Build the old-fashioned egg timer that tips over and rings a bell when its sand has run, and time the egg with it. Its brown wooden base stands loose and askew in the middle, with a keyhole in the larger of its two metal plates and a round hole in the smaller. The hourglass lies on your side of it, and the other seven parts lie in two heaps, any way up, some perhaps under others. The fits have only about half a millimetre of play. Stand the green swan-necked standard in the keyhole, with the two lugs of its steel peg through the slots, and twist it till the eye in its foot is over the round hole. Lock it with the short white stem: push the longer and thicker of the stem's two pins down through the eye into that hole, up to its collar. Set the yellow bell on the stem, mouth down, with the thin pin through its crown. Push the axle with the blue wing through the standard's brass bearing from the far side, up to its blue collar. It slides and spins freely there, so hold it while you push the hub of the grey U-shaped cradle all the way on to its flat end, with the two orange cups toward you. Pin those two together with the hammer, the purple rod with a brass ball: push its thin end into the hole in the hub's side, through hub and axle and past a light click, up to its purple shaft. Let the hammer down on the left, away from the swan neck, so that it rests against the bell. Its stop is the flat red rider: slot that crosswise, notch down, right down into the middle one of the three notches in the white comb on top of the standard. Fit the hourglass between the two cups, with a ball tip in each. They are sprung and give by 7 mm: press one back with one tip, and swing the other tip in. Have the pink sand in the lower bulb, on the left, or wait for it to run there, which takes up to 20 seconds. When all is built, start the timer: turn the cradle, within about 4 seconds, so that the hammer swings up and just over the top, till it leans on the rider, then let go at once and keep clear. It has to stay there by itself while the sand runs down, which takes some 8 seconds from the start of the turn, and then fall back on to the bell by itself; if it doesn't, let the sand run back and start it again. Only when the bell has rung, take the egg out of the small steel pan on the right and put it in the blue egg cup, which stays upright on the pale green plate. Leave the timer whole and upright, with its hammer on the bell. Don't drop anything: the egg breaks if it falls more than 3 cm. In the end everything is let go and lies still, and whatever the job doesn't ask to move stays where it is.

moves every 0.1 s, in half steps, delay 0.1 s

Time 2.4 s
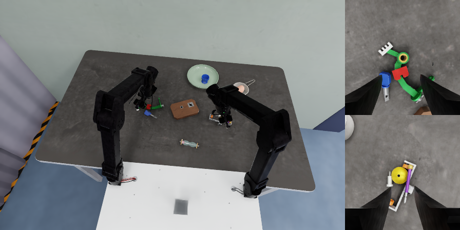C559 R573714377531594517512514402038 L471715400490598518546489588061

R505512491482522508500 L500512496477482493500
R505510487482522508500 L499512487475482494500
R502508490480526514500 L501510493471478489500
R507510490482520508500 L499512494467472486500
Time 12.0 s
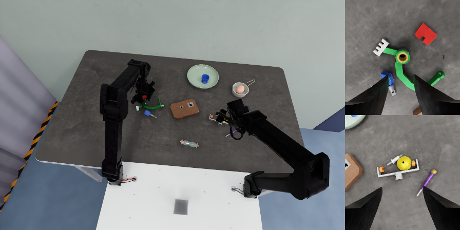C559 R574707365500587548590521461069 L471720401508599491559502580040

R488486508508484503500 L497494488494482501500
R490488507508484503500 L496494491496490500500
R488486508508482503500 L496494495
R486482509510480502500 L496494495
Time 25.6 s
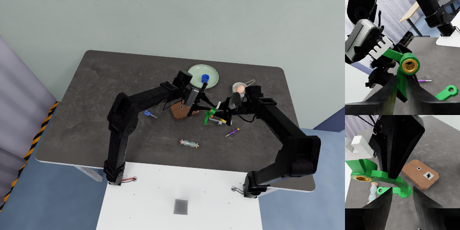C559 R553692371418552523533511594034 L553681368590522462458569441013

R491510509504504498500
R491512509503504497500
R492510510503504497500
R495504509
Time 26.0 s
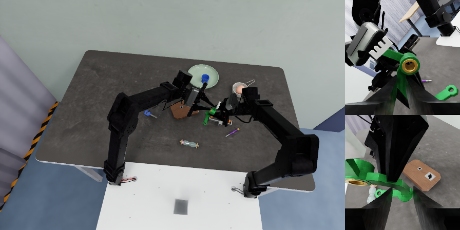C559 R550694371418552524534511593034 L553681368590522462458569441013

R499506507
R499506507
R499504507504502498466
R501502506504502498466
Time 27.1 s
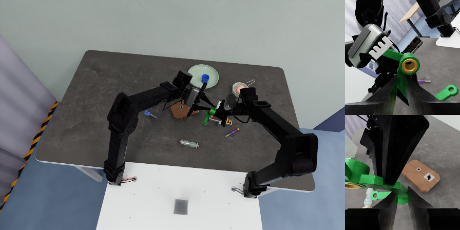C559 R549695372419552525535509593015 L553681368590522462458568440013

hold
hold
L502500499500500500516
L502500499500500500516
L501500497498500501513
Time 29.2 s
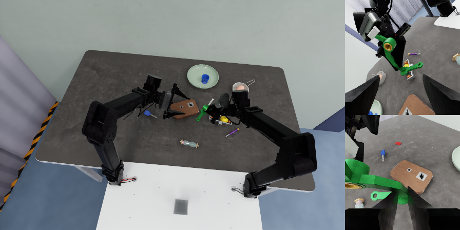C559 R544699379427554542556513582015 L522688374595531490470569434069

R492510535500532500490 L442520518509474505500
R493506538500534500490 L440518519509472505500
R492506541500538500490 L434522519508470507500
R496504535500534500490 L445516519508474507500
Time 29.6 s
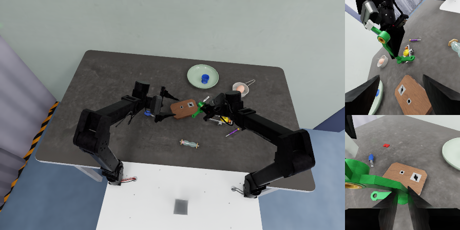C559 R542702383436556553570514570015 L510693377593535508480570432069

R497504537500536500490 L444518517508472507500
R496506539498540501490 L435522517508468507500
R496500535500532500490 L448516515507474506500
R497494537503536501490 L447516518508472507500
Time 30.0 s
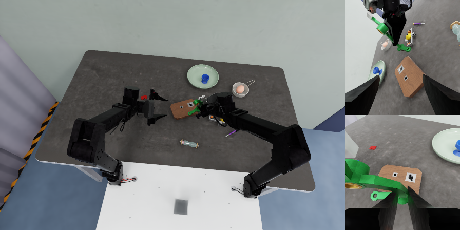C559 R539705387448559561582516555015 L499697379589539525488572431069

R495494542503542501490 L436520519510466508500
R498494534503532501490 L452514516508476507500
R501494535503534501490 L457510516508474507500
R497496537500542500490 L446514516510468508500
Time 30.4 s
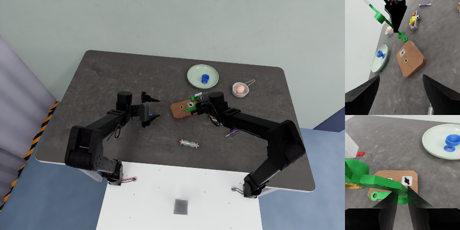C559 R538706392459561568590516539015 L489701381581541541496574432069

R497500537500548500490 L440516517511460510500
R501502535500550500490 L444514517511458510500
R503500534500552500490 L465504514507472506500
R504500531499552498490 L484496512505488502500
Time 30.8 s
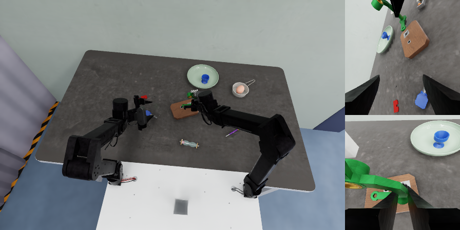C559 R535708396477563574597516516015 L480705382568544559506577436069

R506500528497552499490 L494494507
R510500526499552498490 L495494504
R510500522499552498490 L495494504
R509500520499550498490 L497496503
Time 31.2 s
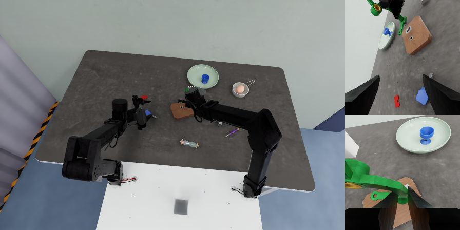C559 R533710400498567575598516489015 L479705383566544561508577437069

R512498516498550496490 L497496503
R516498515500552496490
R516498510499552494490
R517498508499552494490
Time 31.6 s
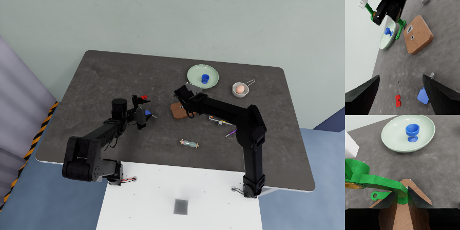C559 R531711403517570569591515462015 L479704383566543562508578438069

R520502504500546491490
R523504503502542490490
R522506501504530489490
R521506502507518490490
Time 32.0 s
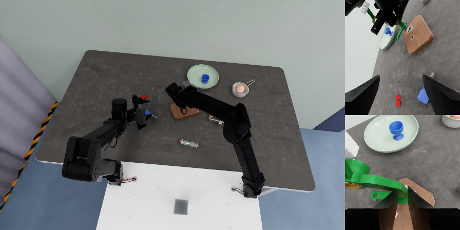C559 R531713404533573560579513441015 L479704384566543562508578438069

R516504506507510490490
R515504509508508490490
R515506509508508490490
R515500509508508490490
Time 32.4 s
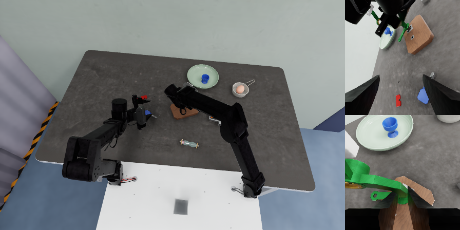C559 R532716403536573558577512437015 L479704384566543562508578438069

R515494509508506490490
R515490509508506490490
R515488509509506491490
R515488509508504490490
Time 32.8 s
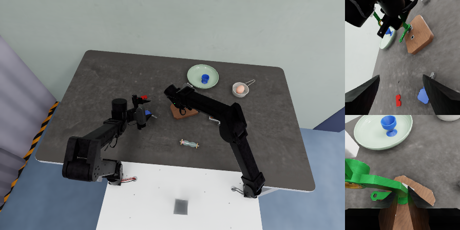C559 R532717403536573557576512436015 L479704384566543562508578438069

R515488509508504490490
R511492506507504492490
R508494503505502496490
R505498502
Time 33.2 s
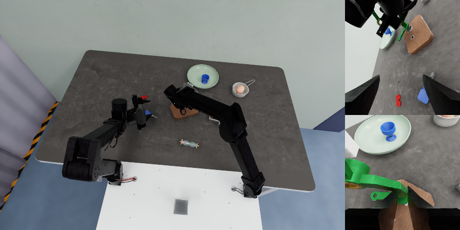C559 R533716404540570559576511435015 L479704384566543562508578438069

R503500501
hold
hold
hold
hold
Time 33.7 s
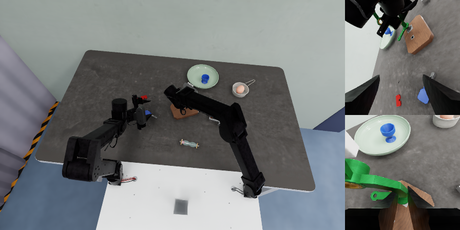C559 R533716404540570559575511435015 L479704384566543562508578438069

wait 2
R500500500
R502502499
R502504499
R500506500
R498506501
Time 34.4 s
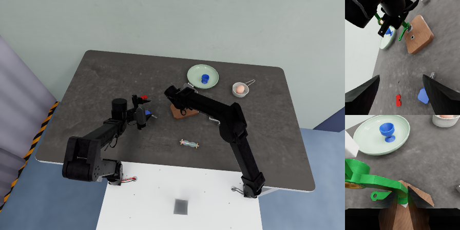C559 R534716404540569559575511435015 L479704384566543562508578438069

R498508501
R499510498
R499512498
R500508500
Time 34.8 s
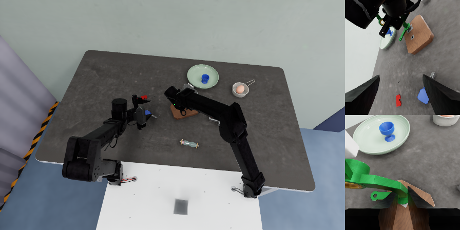C559 R534717404540569560575512435015 L479704384566543562508578438069

R500506500
R499506498
R500506500
R500506500
R498506501
R500506500
R500506500
R498506501
R500504500
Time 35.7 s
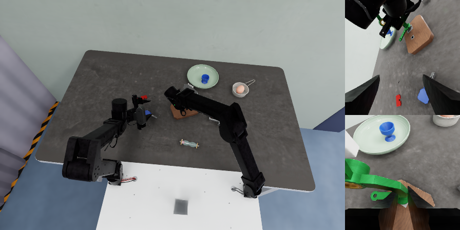C559 R534717404540569560576512436015 L479704384566543562508578438069

R500504500
R500504500
R500504500
R500504500
R500498500
R500490500
R499492498
R498486496
R498486496
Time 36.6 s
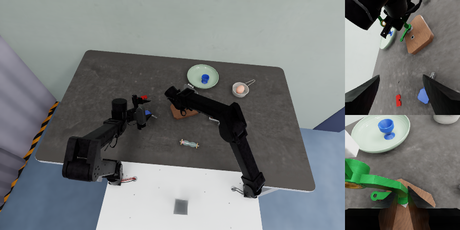C559 R534718404540570559575512435015 L479704384566543562508578438069

R498488496
R499490498
R499494498
R499496498
R499494498
R499492498
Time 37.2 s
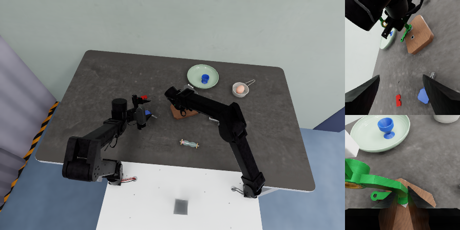C559 R534719404540570559575511435015 L479704384566543562508578438069

R499490498
R499490498
R498488496
R499488498
R499490498
R499490498
R501490497
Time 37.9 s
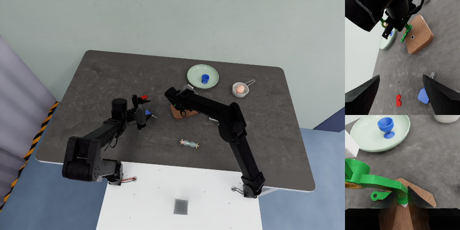C559 R534720404540570559575511435015 L479704384566543562508578438069

R501492497
R502494499
hold
hold
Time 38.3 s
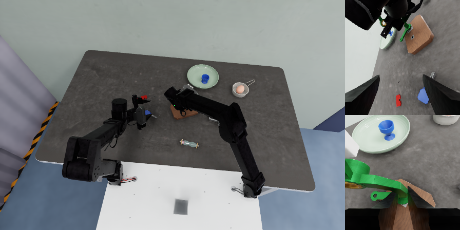C559 R534718404540569560575512435015 L479704384566543562508578438069

hold
R500504500
R500506500
R500510500499502498490
R500512500
R499516498497502497490
R499520498
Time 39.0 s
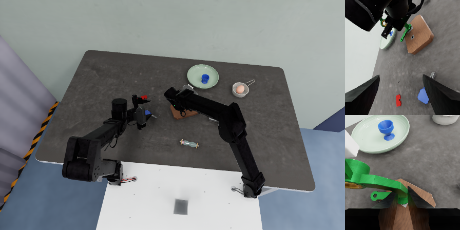C559 R534719404541569560575512435015 L479704384566543562508578438069

R499516498
R499510498
R499510498
R499510498
R499510498
R499510498
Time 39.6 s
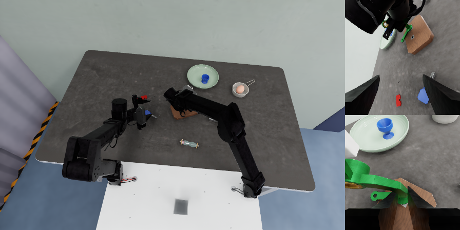C559 R534720404542569559575511434015 L479704384566543562508578438069

R499506498
R499506498
R499506498
R499506498
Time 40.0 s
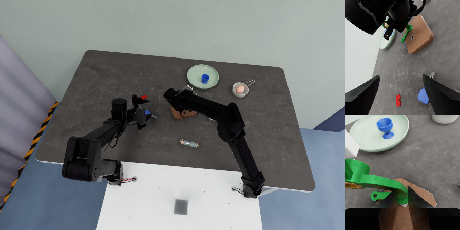C559 R534720404542569559575510434015 L479704384566543562508578438069

R499506498
R499506498
R499506498
R499506498
R499504498
R499504498
R499504498
R499504498
R499504498
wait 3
R498502501498484501490
R499500503500470500490
R499500503497460499490
R497500503497456497490
R497498503498456496490
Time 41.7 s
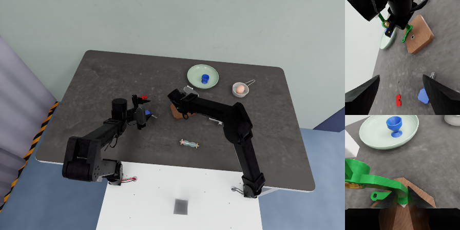C559 R533720404531569566585512448015 L479704384566543562508578438069

R497498503498456496490
R498498505498456496490
R497498503498456496490
R497498503501456497490
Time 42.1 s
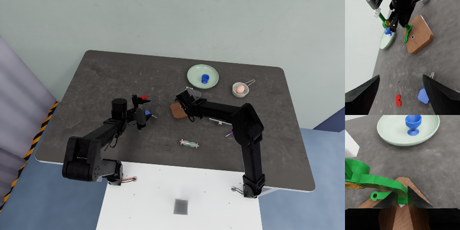C559 R533720405512569571595512473015 L479704384566543562508578438069

R497498503501456497490
R497498503501456497490
R497498503500456496490
R499498503500456496490
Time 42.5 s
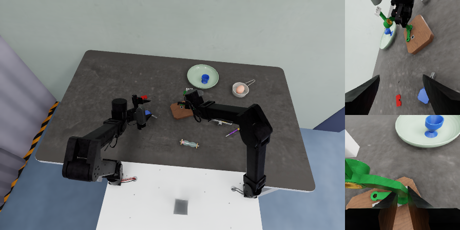C559 R533720405493569572599511500015 L479704384566543562508578438069

R499498503501458497490
R496498502502458499490
R496498502501458497490
R498498501501472497490
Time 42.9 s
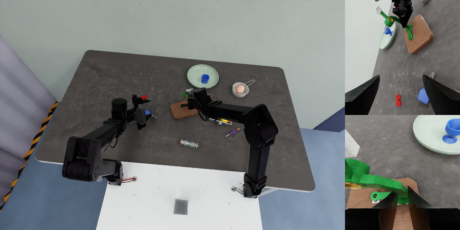C559 R532720405474569567596511526015 L479704384566543562508578438069

R500498500501488497490
hold
hold
hold
